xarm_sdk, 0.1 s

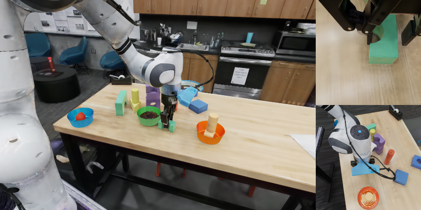R 485 -181 27, 0 0 -100, 100 5 0, 50. Camera -124 -427 505, 77 39 -50, 45 -89 2
arm.set_servo_cartesian([485.4, -180.8, 27.1, 179.8, 0.2, 92.8])
arm.set_gripper_position(477)

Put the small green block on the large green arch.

arm.set_servo_cartesian([484.0, -179.5, 28.0, 180.0, 0.1, 92.9])
arm.set_gripper_position(440)
